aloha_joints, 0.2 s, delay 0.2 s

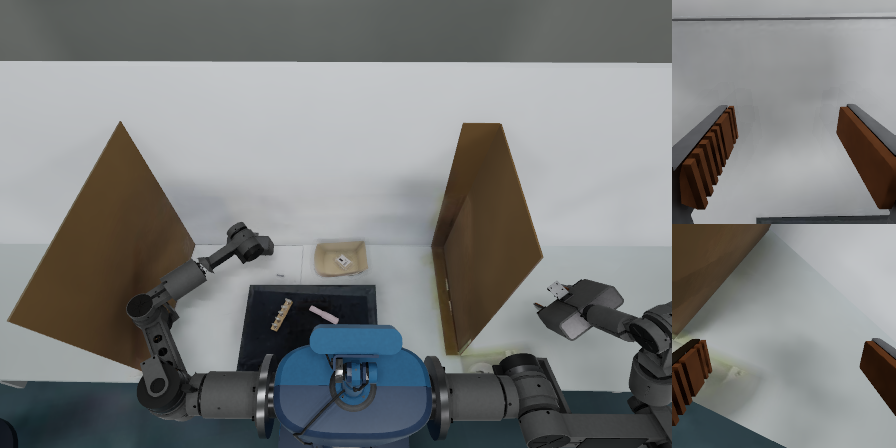R joints 75 0 -113 106 126 -11, 218 -486 377, 58 -1 -81, 50 -79 37, 68. L joints 1 57 -82 -76 78 -50, 516 317 64, 30 0 -95, -1 -100 0, 47. Camera -152 32 1233, 56 0 -83, 1 -100 0
[0.010, 0.987, -1.433, -1.328, 1.363, -0.871, 0.68, 1.304, -0.004, -1.964, 1.855, 2.201, -0.185, 1.00]

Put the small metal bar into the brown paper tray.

[0.009, 1.009, -1.581, -1.329, 1.389, -0.940, 0.67, 1.304, -0.004, -1.964, 1.855, 2.201, -0.185, 1.00]
